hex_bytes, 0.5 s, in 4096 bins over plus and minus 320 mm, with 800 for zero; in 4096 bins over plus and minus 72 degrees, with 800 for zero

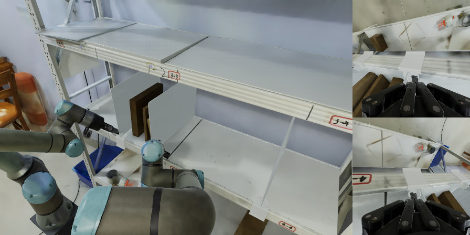R -90 755 748, -3 70 71, -91 -32 27, 0. L -303 757 880, 66 70 28, -64 32 70, 0. Camera 778, 0 60 80, 100 0 0

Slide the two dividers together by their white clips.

803838817800800800FFF80375484F800800800FFF
